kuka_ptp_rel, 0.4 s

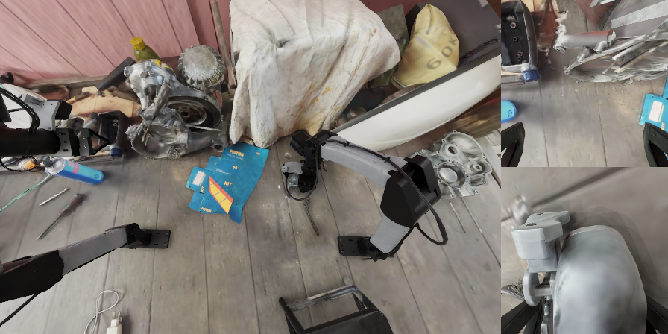R joints 37 120 86 -71 -12 -45, 239 -208 25, -33 1 -95, 93 -17 -32, 72. L joints 13 76 98 -84 7 11, 271 480 304, 48 0 -87, 2 -100 1, 98. Camera 59 -1 713, 34 3 -94, 3 -100 -2

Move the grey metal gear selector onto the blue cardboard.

R: PTP_REL {A1 -0.06, A2 0.07, A3 0.06, A4 -0.07, A5 0.13, A6 -0.17}
R: GRIP(71.6)
